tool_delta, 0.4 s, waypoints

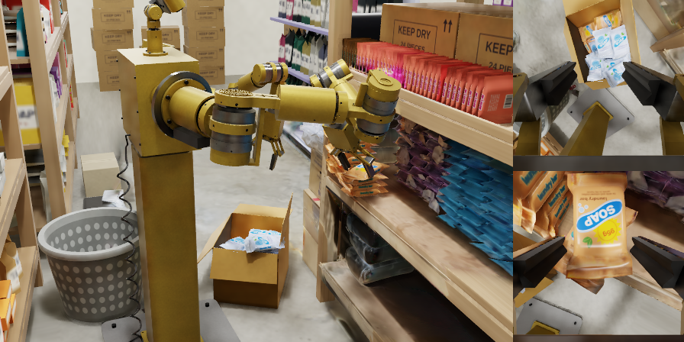R 329 605 1648, 43 82 38, 67 -1 -74, 83. L 26 683 1952, -15 96 23, 88 24 -41, 62. Camera 687, 0 34 94, 100 0 0

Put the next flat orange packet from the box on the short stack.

R496488437500494500508 L498501502500499501502
